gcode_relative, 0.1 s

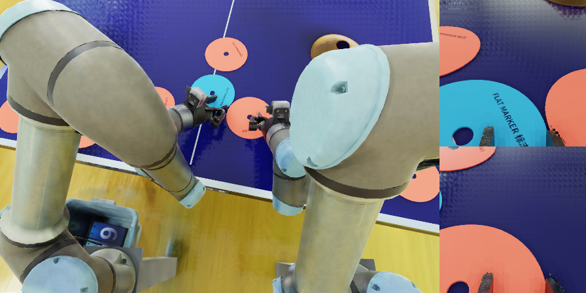R 487 -118 13, 72 8 -69, 8 -100 -3, 45. L 528 38 12, 62 -54 -57, -67 -74 -3, 45. Camera 79 -2 756, 37 4 -93, 4 -100 -2

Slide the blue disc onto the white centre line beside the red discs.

T1 G91 G1 X-0.3 Y1.5 Z0.2 A0.0 B0.0 C0.0 S44.9
T2 G91 G1 X0.4 Y0.3 Z0.0 A0.0 B0.0 C0.0 S45.2
